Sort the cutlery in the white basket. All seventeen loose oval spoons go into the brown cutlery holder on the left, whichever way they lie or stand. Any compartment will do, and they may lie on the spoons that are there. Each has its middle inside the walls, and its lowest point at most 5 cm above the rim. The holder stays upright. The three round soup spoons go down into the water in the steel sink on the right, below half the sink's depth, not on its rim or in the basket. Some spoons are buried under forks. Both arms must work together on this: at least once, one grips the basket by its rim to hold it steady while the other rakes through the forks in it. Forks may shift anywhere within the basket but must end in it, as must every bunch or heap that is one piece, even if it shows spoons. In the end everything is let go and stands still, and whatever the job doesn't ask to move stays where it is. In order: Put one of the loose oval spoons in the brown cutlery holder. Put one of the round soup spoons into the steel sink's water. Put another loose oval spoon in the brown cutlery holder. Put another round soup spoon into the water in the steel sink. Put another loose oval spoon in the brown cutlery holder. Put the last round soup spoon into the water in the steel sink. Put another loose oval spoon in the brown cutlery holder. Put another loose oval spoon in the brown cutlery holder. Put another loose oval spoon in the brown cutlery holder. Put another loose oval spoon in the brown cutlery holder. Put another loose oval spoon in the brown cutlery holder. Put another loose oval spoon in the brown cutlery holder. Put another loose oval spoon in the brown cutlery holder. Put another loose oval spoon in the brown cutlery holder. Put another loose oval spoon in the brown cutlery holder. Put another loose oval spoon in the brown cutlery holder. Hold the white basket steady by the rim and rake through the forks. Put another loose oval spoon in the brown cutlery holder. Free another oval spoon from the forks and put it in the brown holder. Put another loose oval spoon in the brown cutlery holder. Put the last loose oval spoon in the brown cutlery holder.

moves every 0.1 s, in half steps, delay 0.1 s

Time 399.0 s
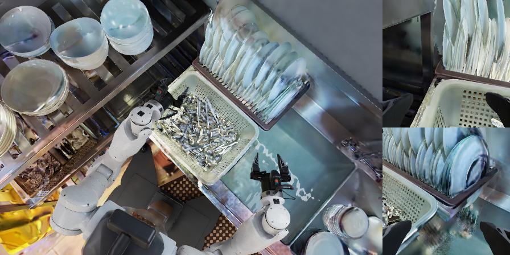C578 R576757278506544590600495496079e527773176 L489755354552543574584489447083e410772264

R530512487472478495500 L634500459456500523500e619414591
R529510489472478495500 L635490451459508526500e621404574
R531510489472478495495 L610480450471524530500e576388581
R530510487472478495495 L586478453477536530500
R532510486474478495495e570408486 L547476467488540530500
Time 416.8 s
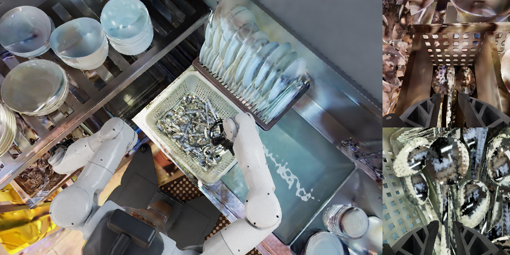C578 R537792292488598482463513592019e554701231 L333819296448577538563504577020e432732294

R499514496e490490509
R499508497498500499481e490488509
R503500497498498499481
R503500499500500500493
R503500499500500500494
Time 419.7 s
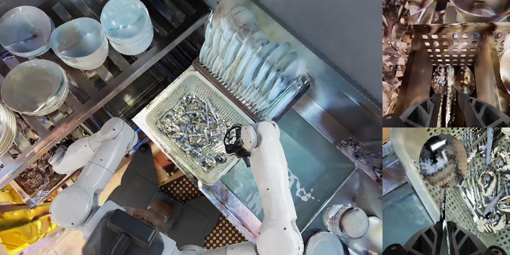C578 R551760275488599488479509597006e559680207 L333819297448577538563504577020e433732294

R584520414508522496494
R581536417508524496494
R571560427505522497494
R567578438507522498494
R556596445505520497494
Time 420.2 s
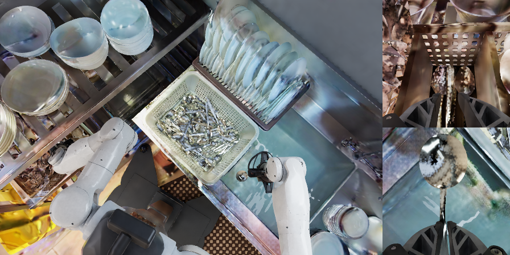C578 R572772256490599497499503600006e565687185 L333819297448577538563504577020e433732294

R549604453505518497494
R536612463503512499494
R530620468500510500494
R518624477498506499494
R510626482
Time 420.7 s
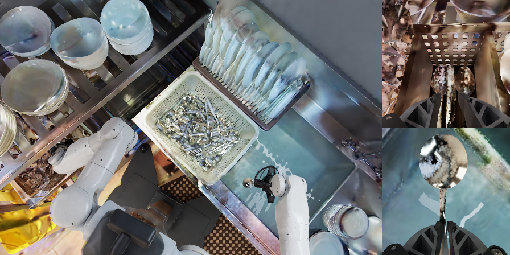C578 R581800249492600502511499599006e568697183 L333819297448577538563504577020e435731293

R502628488e507546549 L518474485507498511500
R499628489e506558553 L537448470513496519500
R496616494 L561432451513492525500
R496602492 L569420445513488530500
R500582494 L590430459507488523505
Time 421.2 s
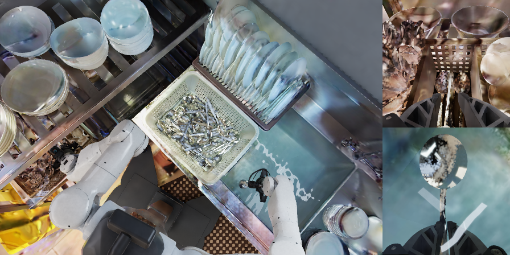C578 R581829248492600501511500599006e569708195 L344806290433561543558507581020e447720288

R500568494 L601440475502490518500
R501550498 L616458501499492508508e544360456
R501542498 L618470512494494500506e512352466
R500532500e496528505 L623474524496498492508
R500526500e497524501 L623470524496502492505
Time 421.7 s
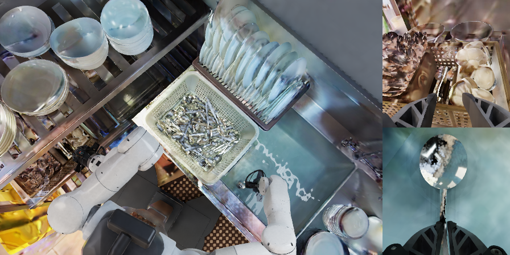C578 R581842248492600501510500599006e567715202 L373795289426557536551513585032e459690275

R500514500502502501524 L619466523495504490506e470380456
R500504500500502500524 L620462526494504485500e445380469
R499498502500500500518 L619456521492502480500
L619450523491506478500
R503482497504512506500 L613444521489506477500e416406461
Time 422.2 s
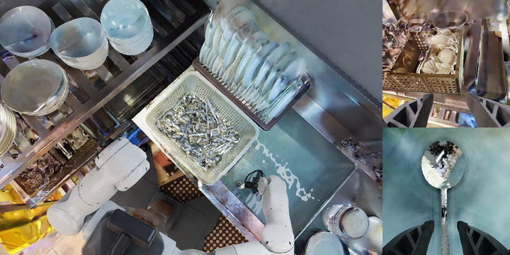C578 R581844248492600501511500599029e567717200 L402784293435568533556514582037e451663261

R504464495507522511500 L613438521487506475500e401416473
R508448494510532514500 L614438519488506473500
R508438496513538517500 L612438519486508474500
R511434493515540518500 L615442522486508474500
R508434494516540516500 L617444523488506473500e451480496
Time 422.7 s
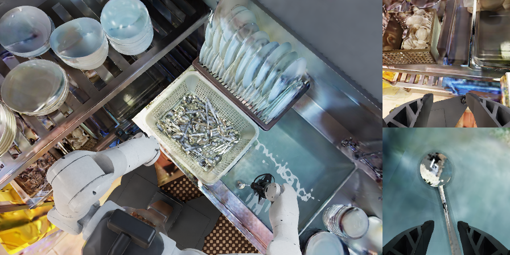C578 R583832245480597514540495592029e569713188 L430768297453584525563512577037e435648253

R508436494514540515506 L623460523486508472500e467494516
R506434496515538518506 L628476522484508471500
R508434496515538518505 L628500522486508474500
R508434494515540518500 L628514522486506474500
R508434496515540518500 L623532518485506476500
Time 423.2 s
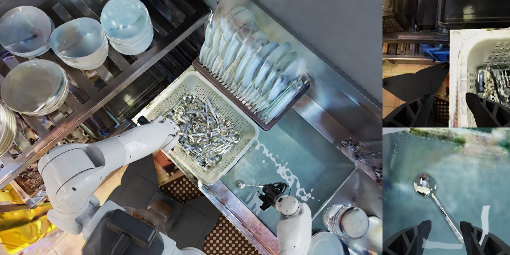C578 R585816243474590534571494570036e567711168 L462764301475596516570507571037e432649259

R508434494515540518500 L622540520486506474500
R508436496513536517500 L610542518487506477500
R508440496512534515500 L602540517487506481500
R506454500511526510500 L580532514490504486500
R503464499508518509500 L559522512494502487500
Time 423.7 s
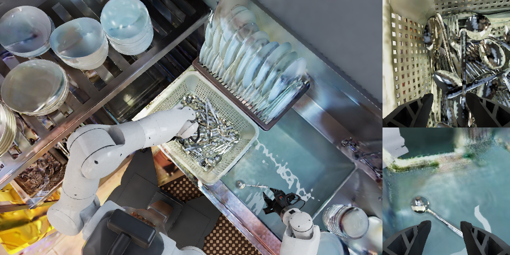C578 R587803241476583550589499546036e561713154 L487774305492600506574502567037e439659271

R500480500504508506500 L532510506498502493500
R501492503e499492497 L510504501
hold
hold
hold
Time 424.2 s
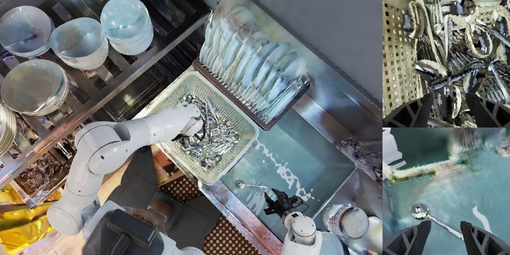C578 R587799241476581554591501540036e560713151 L492776306496600504575500566037e441663273

hold
hold
L489518515497500497481
L476536528495500496481
L465546535493498496489
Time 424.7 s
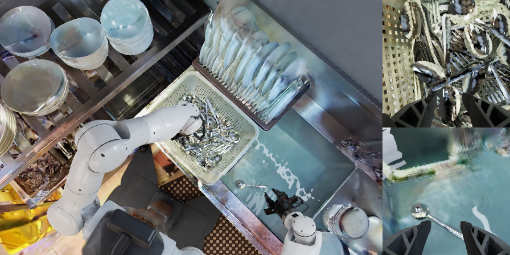C578 R587799241476581554591500540036e560713151 L490779309498600502575500566020e441665276

L470544532493498496500
L477548524
L487554514499498497500
L494544506
L494530504
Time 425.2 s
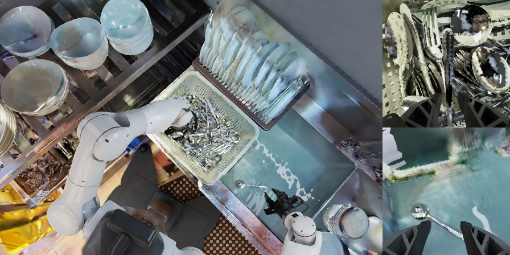C578 R587799241476581554591500540036e560713151 L485792313501600499575500567019e439672282

L499516502
L497510501
L499504502500500500481
L499502502500500500481
L499500502500500500493
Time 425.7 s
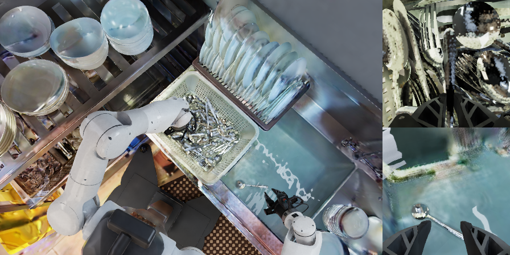C578 R587799241476581554591500540036e560713151 L486794314501600499575500567007e439673283

L499500502500500500494
L497500501500500500494
L497488501
L498476499
L500450500
L500430500
L493404508505496504494
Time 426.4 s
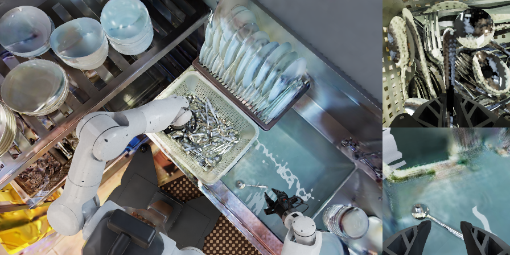C578 R587799241476581554591500540036e560713151 L485785314501600499575500566007e438668280

L484392511509492510494
L480396516516490514494
L477408518518490517494
L478430514514492513494
L484446516511492510494
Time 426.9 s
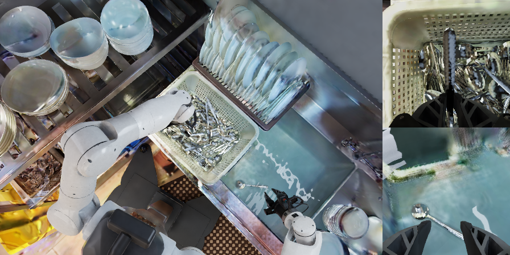C578 R587799241476581554591500540036e560713151 L480761318489599510569501572007e436658271

L491472508506496506494
L499490504
hold
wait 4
L468496483504498506494
L436492464509498511494
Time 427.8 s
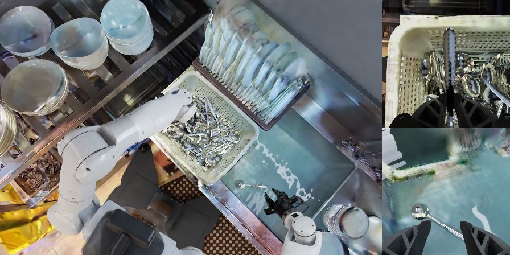C578 R587799241476581554591500540036e560713151 L477757318485598514568500574007e435654265

L407490443511498518494
L392492432514496522494
L385502434513496523494
L382512437513496525494
L381532447513496525494
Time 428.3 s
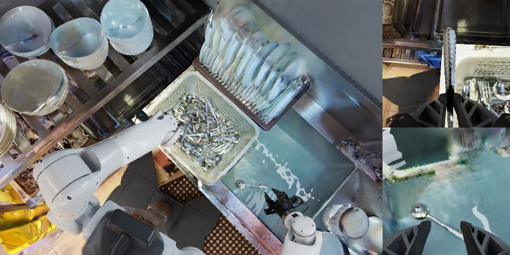C578 R587799241476581554591500540036e560713151 L450756304466590526565503576007e430646252

L382546456511494525494
L382560467508494526494
L388568477508494526494
L388574477508492526494e535536565
L389574477509492524494e537548578
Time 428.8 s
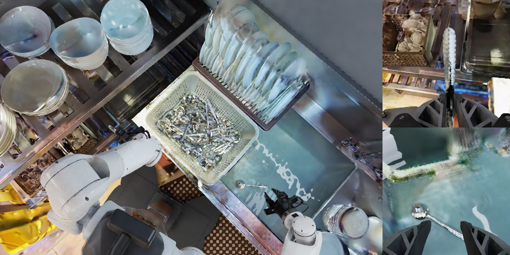C578 R587799241476581554591500540036e560713151 L421770298446577534560507580007e436650254

L389574473507494523494
L388570475506494525494
L382558475509494528494
L377544476513496530494e567610557
R498482499494490494500 L372522472517496531494e567616539
